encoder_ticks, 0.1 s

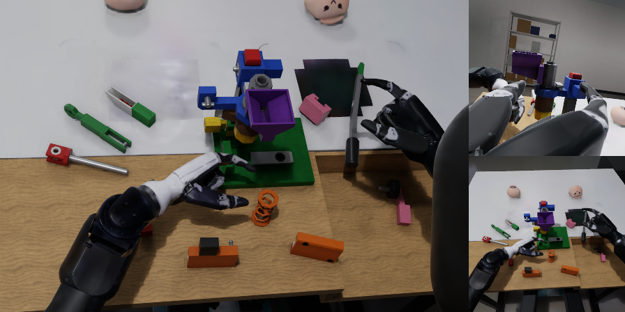R joints -28 -37 31 -1 54 -5 -1, 483 -133 232, 11 97 23, 97 -15 17, 63, tips -3 85 171, -6 164 185, -16 93 120, -33 96 122, -55 97 120. L joints -25 25 -21 -1 -12 16 -29, 422 40 94, -32 -91 -26, 94 -33 -1, 51, tips -1 103 160, -1 177 166, 8 104 106, 27 105 107, 46 109 110. Camera 3 195 849, 53 -16 -83, -9 -99 13
1725,1631,2395,2040,2657,1995,2042,63,-3,85,171,-6,164,185,-16,93,120,-33,96,122,-55,97,120,1759,2334,1812,2041,1913,2227,1713,51,-1,103,160,-1,177,166,8,104,106,27,105,107,46,109,110

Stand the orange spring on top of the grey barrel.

1732,1612,2390,2036,2643,1993,2038,69,-3,85,171,-6,164,185,-16,93,120,-33,96,122,-55,97,120,1752,2333,1810,2046,1912,2226,1708,57,-1,103,160,-1,176,166,8,104,106,27,105,107,46,109,110
